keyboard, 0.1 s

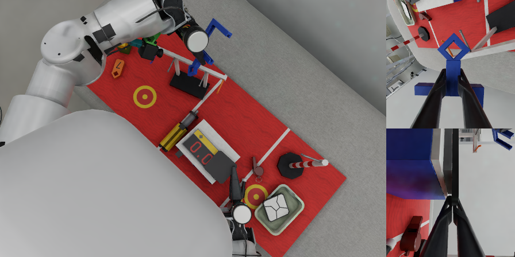R 93 715 6, -5 1 100, 0 -100 1, 3. L 10 586 239, 40 81 -43, -38 57 73, 14. Camera 795, 0 99 15, 100 0 0

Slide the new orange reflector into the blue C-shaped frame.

R> r7 s1 x3 L> d4 s8 x14
